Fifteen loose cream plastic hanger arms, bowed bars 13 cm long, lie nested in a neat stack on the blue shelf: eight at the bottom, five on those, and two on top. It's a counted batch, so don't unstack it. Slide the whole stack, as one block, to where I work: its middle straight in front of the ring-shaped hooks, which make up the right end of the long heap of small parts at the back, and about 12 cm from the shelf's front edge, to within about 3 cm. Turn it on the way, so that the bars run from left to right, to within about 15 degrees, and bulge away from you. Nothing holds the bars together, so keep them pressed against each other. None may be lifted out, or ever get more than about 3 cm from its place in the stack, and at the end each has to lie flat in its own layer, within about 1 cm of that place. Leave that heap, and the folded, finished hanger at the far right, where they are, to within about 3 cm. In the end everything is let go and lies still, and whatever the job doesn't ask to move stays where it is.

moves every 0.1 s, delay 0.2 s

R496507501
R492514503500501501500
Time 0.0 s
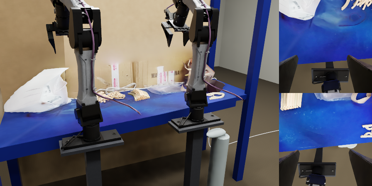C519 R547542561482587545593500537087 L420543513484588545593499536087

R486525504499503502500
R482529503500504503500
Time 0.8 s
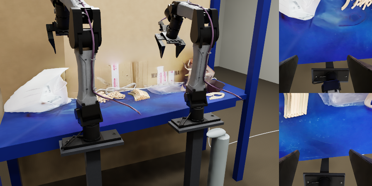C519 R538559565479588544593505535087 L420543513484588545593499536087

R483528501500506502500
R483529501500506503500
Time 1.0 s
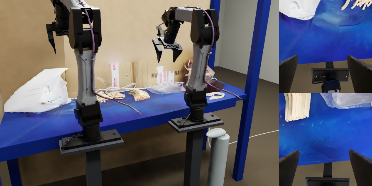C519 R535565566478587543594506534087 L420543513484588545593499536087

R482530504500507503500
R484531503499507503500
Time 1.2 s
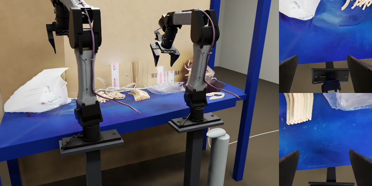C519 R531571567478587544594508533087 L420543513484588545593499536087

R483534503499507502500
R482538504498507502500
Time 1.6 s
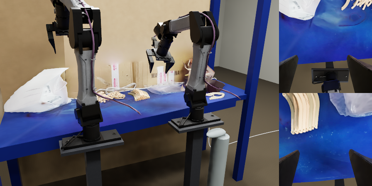C519 R525581569476585546595512528087 L420543513484588545593499536087

R481537505497508503500
R481535504497507503500
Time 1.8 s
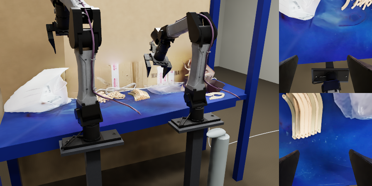C519 R521587570475585546596514526087 L420543513484588545593499536087

R481532504497508503500
R483527505497508503500
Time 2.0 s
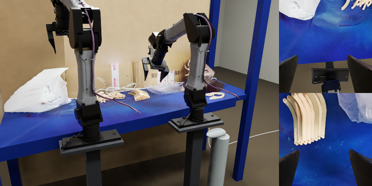C519 R518593571474585546596516524087 L420543513484588545593499536087

R485523505498507503500
R492516503498506502500
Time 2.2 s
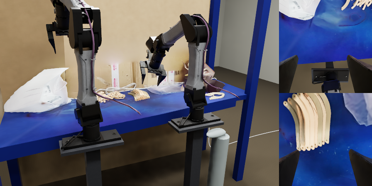C519 R514597572474585545596519521087 L420543513484588545593499536087

R493511502499504500500
R491508505
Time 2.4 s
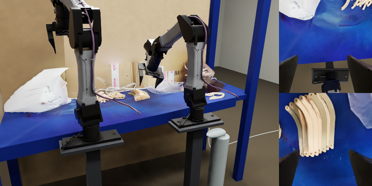C519 R512601573473585545596521518087 L420543513484588545593499536087

R489507506
R491504508
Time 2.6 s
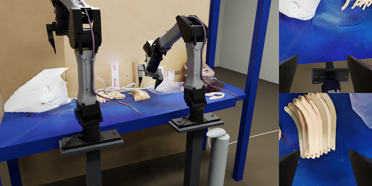C519 R511602573474586545596521516087 L420543513484588545593499536087

R490498511502502501500
R489494513503502501500
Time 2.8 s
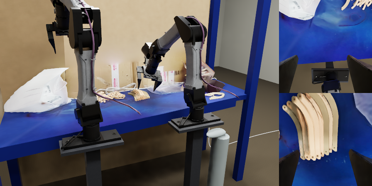C519 R510605572475587543597521516087 L420543513484588545593499536087

R488493514503502501500
R488493513503501501500
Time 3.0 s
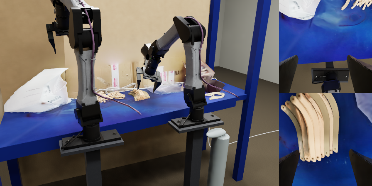C519 R509606573475587542597521515087 L420543513484588545593499536087

R490494512503501501500
R493494510503501500500
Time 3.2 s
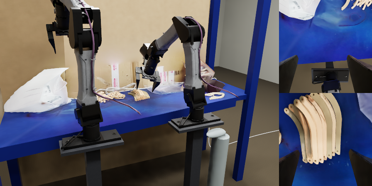C519 R507606574475587543597521515087 L420543513484588545593499536087

R494494509503501500500
R495493509503501500500
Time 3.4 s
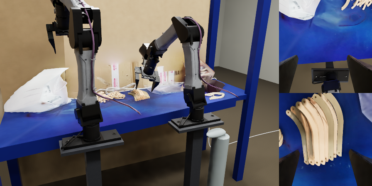C519 R507606574474587543597521515087 L420543513484588545593499536087

R495494508503501501500
R495494508503501501500
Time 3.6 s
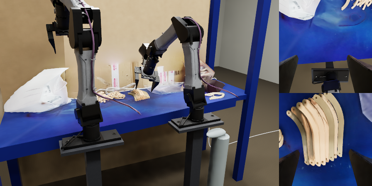C519 R506606574475587543597521515087 L420543513484588545593499536087

R496494507503501500500
R496494507503501500500
R496494507503501500500
R496494507503501501500
R496494508503501501500
R496495507
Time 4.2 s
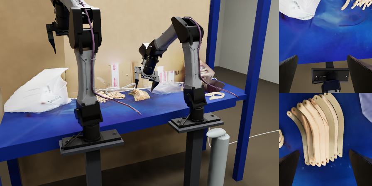C519 R506605575475587543597521515087 L420543513484588545593499536087

R496495507
R496495506
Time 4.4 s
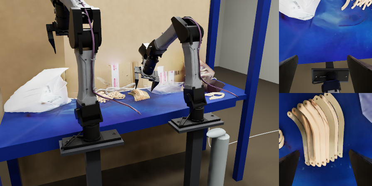C519 R506605575475587543597521515087 L420543513484588545593499536087

R496495506
R497495506
R497495506
R497495506
R497495506
R497495506
R497496506
R498497504
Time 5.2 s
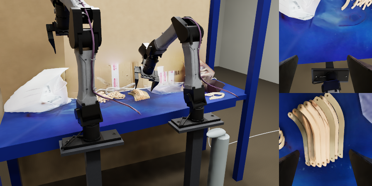C519 R506605575475586544597521514087 L420543513484588545593499536087

R499500501
R499501500
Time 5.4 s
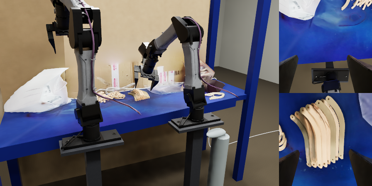C519 R506604576474585545597521515087 L420543513484588545593499536087

hold
R500507499
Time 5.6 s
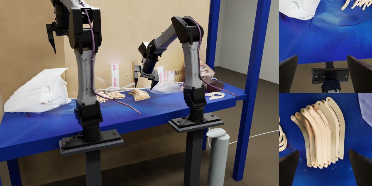C519 R506604576474585545597521515087 L420543513484588545593499536087

R501513498
R502522495
R505531491497500497500
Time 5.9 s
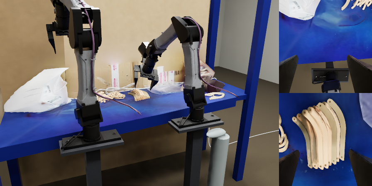C519 R505603578473584547596522515087 L420543513484588545593499536087

R507535488495500496500
R507534489495500497500
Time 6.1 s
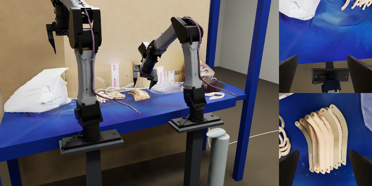C519 R504605579472583549596523515087 L420543513484588545593499536087

R507526490496500498500
R506521489496500498500
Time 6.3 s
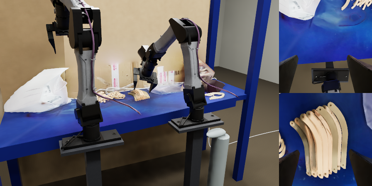C519 R504609578473583548596522515087 L420543513484588545593499536087

R503513489496500498500
R501508490497500498500
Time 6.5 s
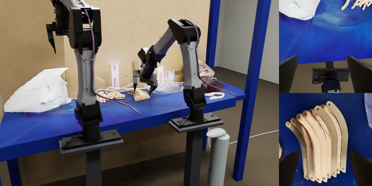C519 R504612578473584548596522515087 L420543513484588545593499536087

R498505490497500498500
R497503490497500498500
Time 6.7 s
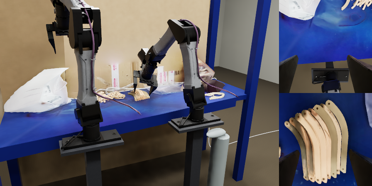C519 R504612578473584548596522515087 L420543513484588545593499536087

R496503493498500497500
R495503495499501496500
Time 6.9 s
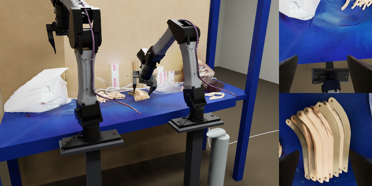C519 R503612577473584547596522515087 L420543513484588545593499536087

R497504497500501493500
R499506498500501490500
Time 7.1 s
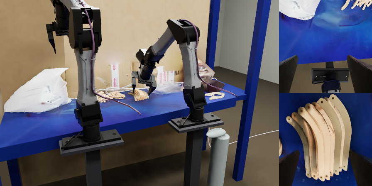C519 R502612576474585546597521515087 L420543513484588545593499536087

R500506499501501488500
R500506500502501487500
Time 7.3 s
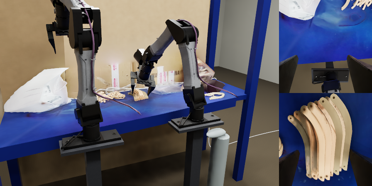C519 R501613575478586546597517515087 L420543513484588545593499536087

R501507500502501488500
R501509501502501489500
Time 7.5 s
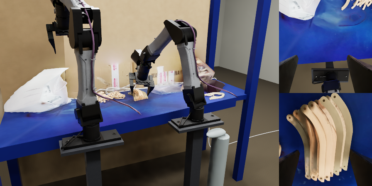C519 R500614575483587546598511516087 L420543513484588545593499536087

R503508501501501491500
R504507500500501493500
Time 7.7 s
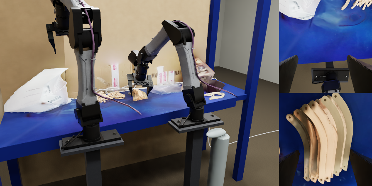C519 R500614575488587548599505516087 L420543513484588545593499536087

R504506498500501495500
R504503498499501498500
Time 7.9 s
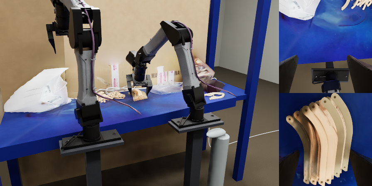C519 R500615575491587549599501516087 L420543513484588545593499536087

R505500497498501500500
R505500497498501500495
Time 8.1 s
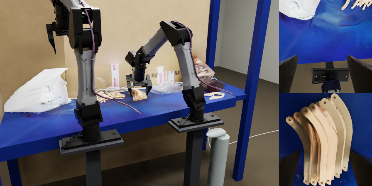C519 R499615576492587549599500516087 L420543513484588545593499536087

R504501497498500500495
R503501496498500500495
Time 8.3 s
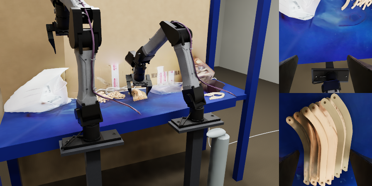C519 R499615576492587549599500516086 L420543513484588545593499536087

R503501496498500500495
R503501496498500500495
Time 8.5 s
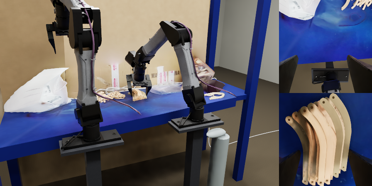C519 R499615576493587549599500515082 L420543513484588545593499536087

R503501497498500500495
R503500497498500500495
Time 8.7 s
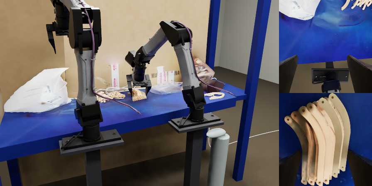C519 R499615576493587549599500515079 L420543513484588545593499536087

R503500497498500500495
R503500497498500500495
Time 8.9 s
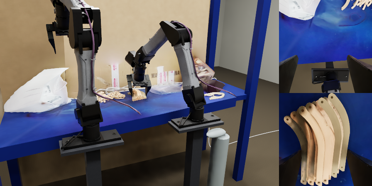C519 R499615576493587549599500515077 L420543513484588545593499536087

R503500497498500500508
R503500497
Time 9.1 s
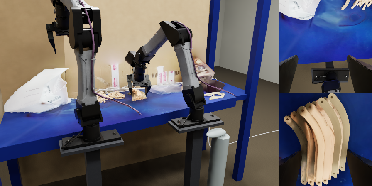C519 R499615576493587549599500515076 L420543513484588545593499536087

R502500497
R502500498
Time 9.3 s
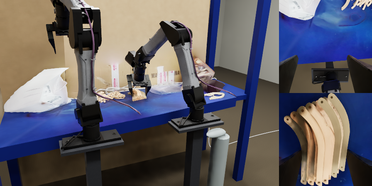C519 R500615575493587549599500515076 L420543513484588545593499536087

hold
hold
hold
R501500499
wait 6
